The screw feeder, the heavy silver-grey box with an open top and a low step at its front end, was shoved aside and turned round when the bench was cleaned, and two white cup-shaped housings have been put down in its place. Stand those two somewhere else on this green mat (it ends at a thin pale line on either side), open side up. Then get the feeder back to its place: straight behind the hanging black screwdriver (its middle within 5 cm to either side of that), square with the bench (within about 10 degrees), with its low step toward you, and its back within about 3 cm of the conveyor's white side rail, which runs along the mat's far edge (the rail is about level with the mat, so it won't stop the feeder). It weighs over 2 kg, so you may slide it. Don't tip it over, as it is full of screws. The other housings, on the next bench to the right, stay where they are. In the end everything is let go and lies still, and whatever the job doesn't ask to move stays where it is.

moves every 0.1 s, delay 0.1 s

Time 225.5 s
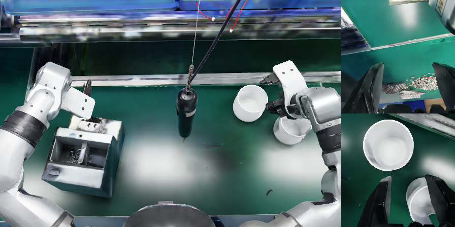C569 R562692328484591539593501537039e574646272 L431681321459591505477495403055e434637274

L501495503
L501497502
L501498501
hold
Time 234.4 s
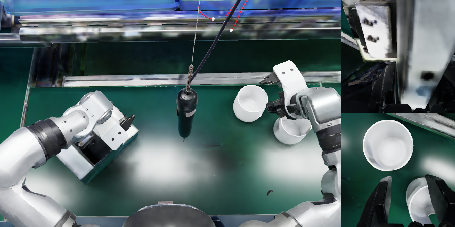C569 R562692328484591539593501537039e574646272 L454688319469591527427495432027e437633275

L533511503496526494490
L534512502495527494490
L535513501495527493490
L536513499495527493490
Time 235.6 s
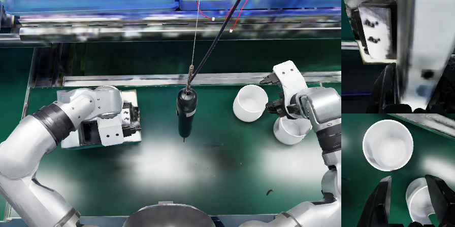C569 R562692328484591539593501537039e574646272 L466686328485589542401489490027e441633280

L535517487490519490490
L536517487490520490490
L536517486490519490490
L535517485490518490490
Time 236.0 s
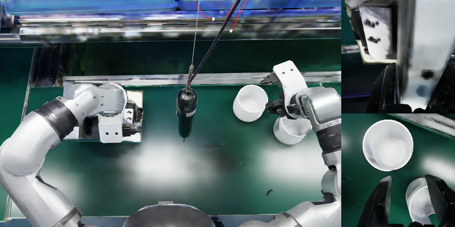C569 R562692328484591539593501537039e574646272 L469686329490590543401488502027e443633281

L534517484490517490490
L533517484489516490490
L530517483489512490490
L529517482489512490490
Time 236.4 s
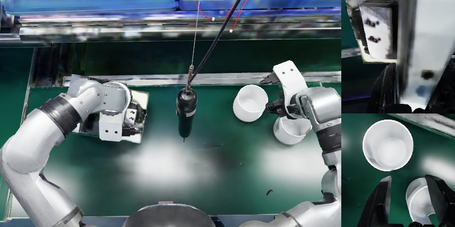C569 R562692328484591539593501537039e574646272 L471686330494590544402487512027e444633282

L529517482489512490490
L530517482489513490490
L530517482489513490490
L529517482489512490490
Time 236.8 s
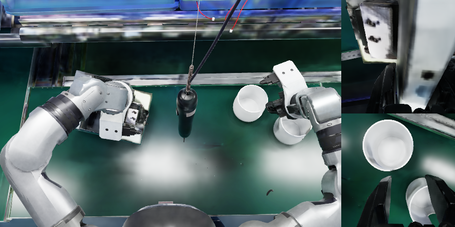C569 R562692328484591539593501537039e574646272 L473686330497590544403487520027e445634282

L529517481488512491490
L528517481488511491490
L528517481488511490490e503510506
L527516481489511490490e502510506
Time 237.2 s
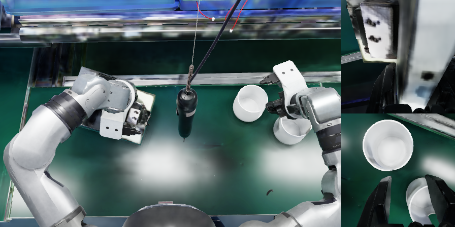C569 R562692328484591539593501537039e574646272 L474686331499590544404487525027e446634283

L528516480489512491490
L528516480488512491490
L528516480488512491490
L527516480488512491490
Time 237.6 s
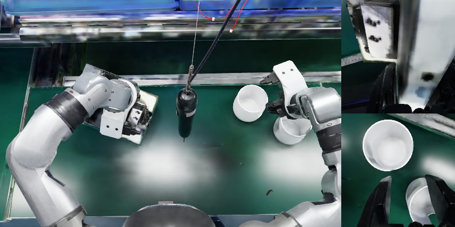C569 R562692328484591539593501537039e574646272 L476686331501590544406486530027e447635284

L525516480488510491490
L523516480488508491490
L522516479488506491490
L522516479488506491490
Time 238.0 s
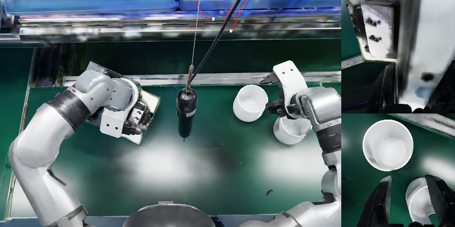C569 R562692328484591539593501537039e574646272 L477686331503590543407487533027e447635284

L522515479488506491490
L522516479488506491490
L522515479488506491490
L522515479489506491490
L522515479488506491490
L522515479488506491490
L522516479488506491490
L522515479488506491490
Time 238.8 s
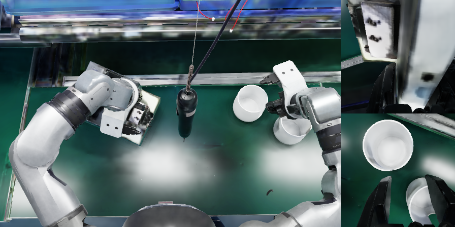C569 R562692328484591539593501537039e574646272 L477686331502590543407486533027e447635284

L522515479489506491490
L500500500500500500490
hold
L501502499
L502502498
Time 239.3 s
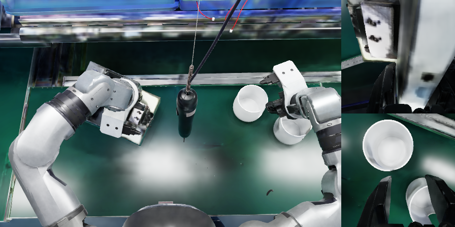C569 R562692328484591539593501537039e574646272 L477687332501590544407485534027e447635284

L504503496498501498490
L505502496498501498490
L505502496497501498490
L505504499496503497490
L506505502495506495490
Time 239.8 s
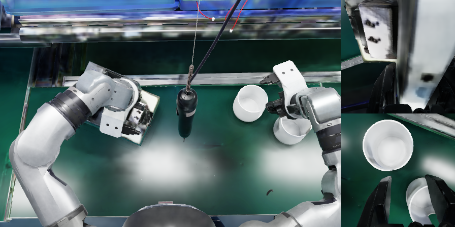C569 R562692328484591539593501537039e574646272 L476687332502590543407485534027e448635285

L507505505494510494490
L508507508494511494490
L509508509493513494490
L510508509493514494490
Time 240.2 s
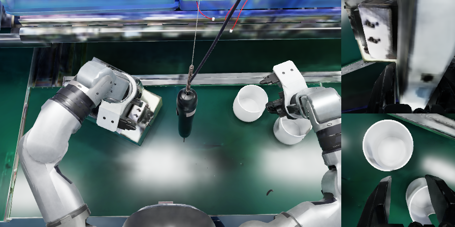C569 R562692328484591539593501537039e574646272 L477688335510593537412491546027e452636287

L512507508494516494490
L513505507494516495490
L514503505495516496490
L513501504497516497490
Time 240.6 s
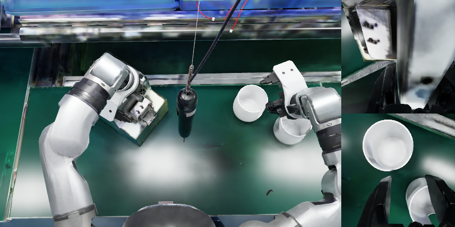C569 R562692328484591539593501537039e574646272 L482691337519594527422498563027e459638289

L514498501498517497490
L513496501500517498490
L517495502502518498490
L521495501502519498490
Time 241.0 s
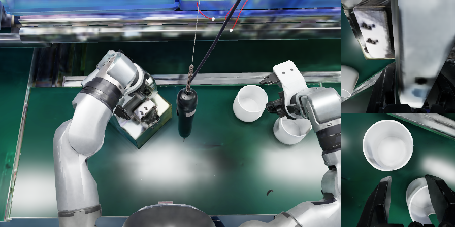C569 R562692328484591539593501537039e574646272 L485691337524595519434502575027e464639291

L519495502502515497490
L522495500502516497490
L525495498502518496490
L522495497501516497490
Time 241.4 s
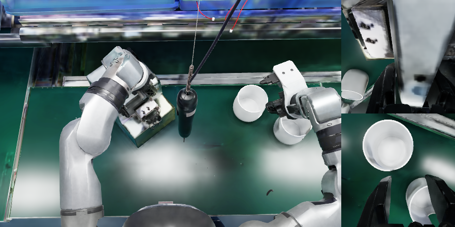C569 R562692328484591539593501537039e574646272 L488691337526595517443501582027e466640291

L524496495501516496490
L525496494500517497490
L523496494500516497490e513496499
L524496492500517497490e513495499
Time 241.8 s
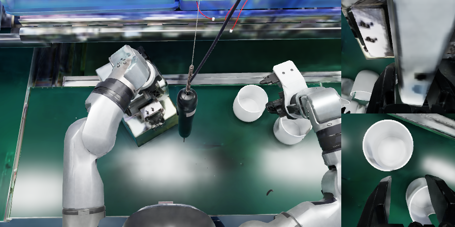C569 R562692328484591539593501537039e574646272 L492691336527595514456500590027e469640291

L525496491499516496490
L522497491499515496490
L522496490499515496490
L523497489499515496490
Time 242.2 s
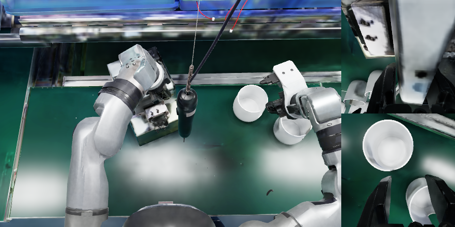C569 R562692328484591539593501537039e574646272 L498691334531595510469500595027e472639290

L522497488498515497490
L520497488498514498490
L519497488498514498490
L517497489498513498490
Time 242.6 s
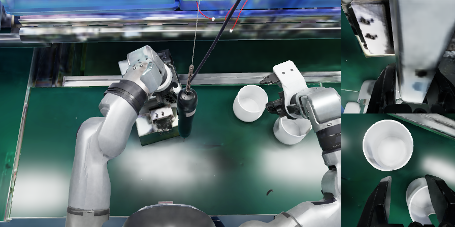C569 R562692328484591539593501537039e574646272 L502691332532595506479501598027e473639290

L515497490499512498490
L513497492499510497490
L513497491499509497490
L512497491499509498490
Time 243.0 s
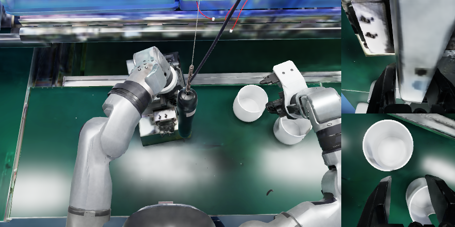C569 R562692328484591539593501537039e574646272 L504690331532595504486501599027e474639290

L513498491499509498490
L512497491498509498490
L511497492498509498490
L512497491498509498490
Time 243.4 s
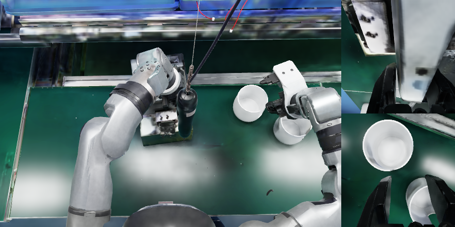C569 R562692328484591539593501537039e574646272 L506690329532595501492501600027e475639290

L511497492499508498490
L510497493499507498490
L510498493499507498490
L509498493499507498490
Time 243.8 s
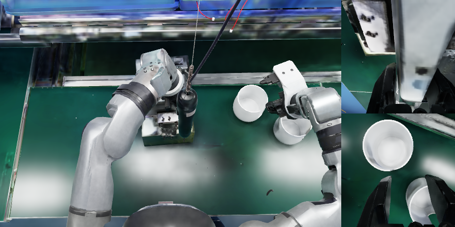C569 R562692328484591539593501537039e574646272 L507690329532595501495501600027e475638290

L510497492499508498490
L511497491498508498490
L511497492498508498490
L511497492498508498490
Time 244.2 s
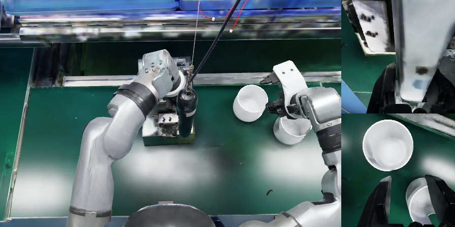C569 R562692328484591539593501537039e574646272 L508690327532595499499501600027e476638290

L511497492499508497490
L509497492499507497490
L509498493499506497490
L508498494498505498490e505497498
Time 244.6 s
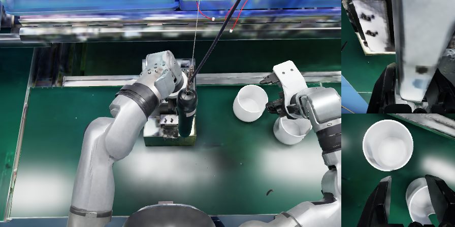C569 R562692328484591539593501537039e574646272 L509690327532595498503501600027e477638290

L507498495498504498490e506498498
L506498495498504497490
L506498495498504497490
L507498495498504497490
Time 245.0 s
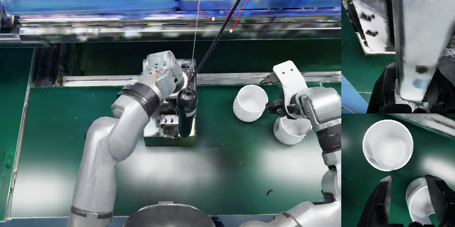C569 R562692328484591539593501537039e574646272 L509690327532595498503501600027e477638289

L506498495499504498490
L506498495499504498490
L507498495498504498490
L506498495498503498490
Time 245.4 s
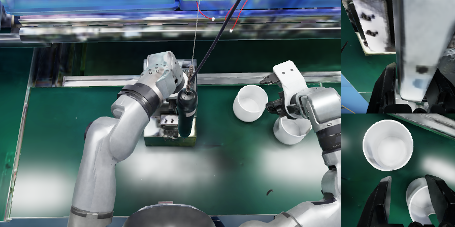C569 R562692328484591539593501537039e574646272 L510690326532595498504501600027e477637289

L505497496498503497490
L506498495498504497490
L506498496498504497490
L506498495498504497520
L506498496499503497520
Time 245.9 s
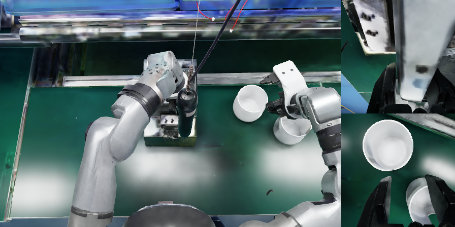C569 R562692328484591539593501537039e574646272 L510690326532595497504502600030e477637289

L505499496499503498516
L505500502502502498500
L505500502502502498500
L505500502502502498500
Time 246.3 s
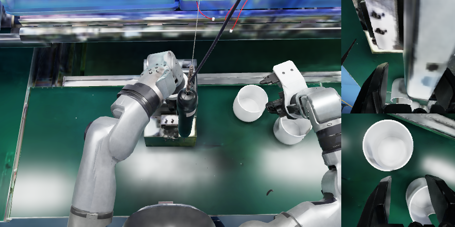C569 R562692328484591539593501537039e574646272 L510689324533594494505505600045e477635288

L505500502502502498500
L502486502502502498500
L499472502
L478467499501495499500
L456472496500487500500
L443483491499482502500
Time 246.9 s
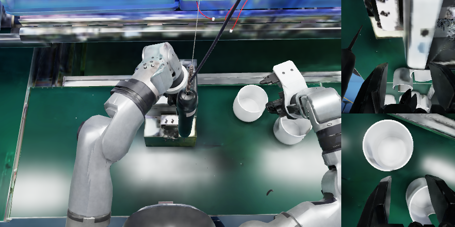C569 R562692328484591539593501537039e574646272 L505677324537593499501501600046e472629286

L442494487497482503500
L447499489497483503500
L453500492498485502500
L470503495498491502500
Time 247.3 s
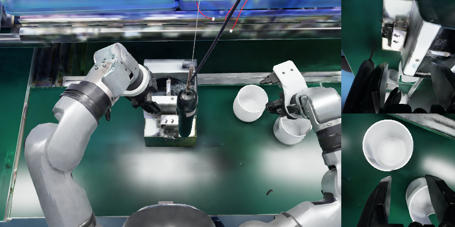C569 R562692328484591539593501537039e574646272 L487672320536593505480502598046e459620280

L484506499498495502500
L492507501499498503500
L493505502
L492505503e495505502
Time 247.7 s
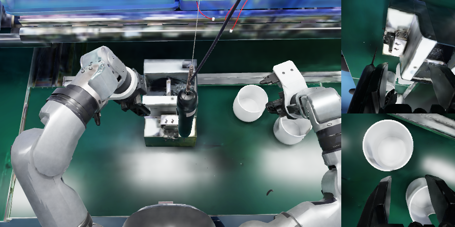C569 R562692328484591539593501537039e574646272 L486672320535593504479503598046e456620279

L492505503e495505503
L495503503
L498501503
L498501502
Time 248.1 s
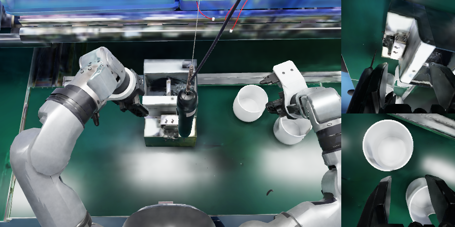C569 R562692328484591539593501537039e574646272 L485673320534594505478503597046e455621279

L498501501
hold
hold
hold
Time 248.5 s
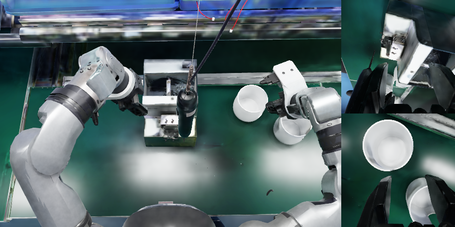C569 R562692328484591539593501537039e574646272 L484673320534594505478503597046e455621279

hold
hold
hold
hold
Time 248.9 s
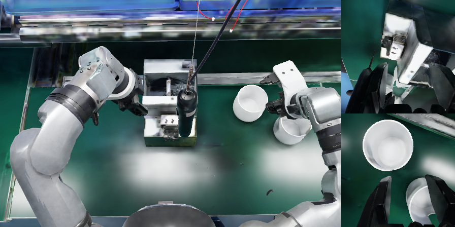C569 R562692328484591539593501537039e574646272 L484673320534594505478503597046e455621279

hold
hold
hold
hold
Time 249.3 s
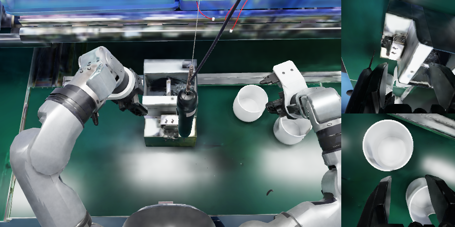C569 R562692328484591539593501537039e574646272 L484673320534594505478503597046e455621279

hold
hold
hold
hold
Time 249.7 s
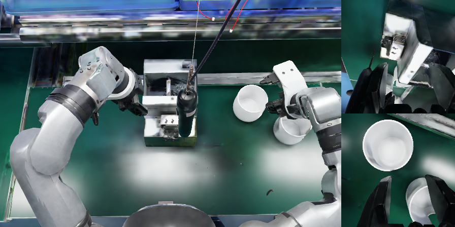C569 R562692328484591539593501537039e574646272 L484673320534594505478503597046e455621279

done
